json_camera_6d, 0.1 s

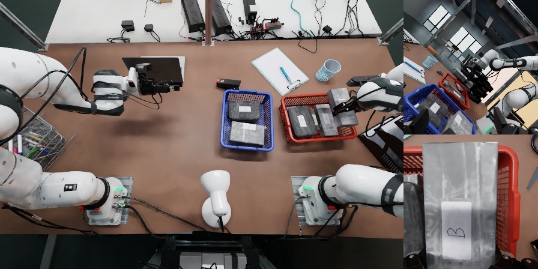R 681 -100 830, 3 30 95, 100 -6 -2, 78. L -91 -213 755, 100 0 -2, -2 44 -90, 88. Camera 933, -2 -32 -95
{"right": {"position": [0.681, -0.100, 0.830], "rotation": [-0.049, -0.951, 0.305, 0.998, -0.056, -0.015], "gripper": 0.078}, "left": {"position": [-0.091, -0.213, 0.755], "rotation": [-0.010, -0.899, -0.438, -0.015, 0.438, -0.899], "gripper": 0.088}}

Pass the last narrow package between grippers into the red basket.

{"right": {"position": [0.691, -0.096, 0.866], "rotation": [-0.069, -0.943, 0.326, 0.995, -0.089, -0.047], "gripper": 0.038}, "left": {"position": [-0.091, -0.213, 0.756], "rotation": [-0.009, -0.899, -0.439, -0.015, 0.439, -0.899], "gripper": 0.088}}
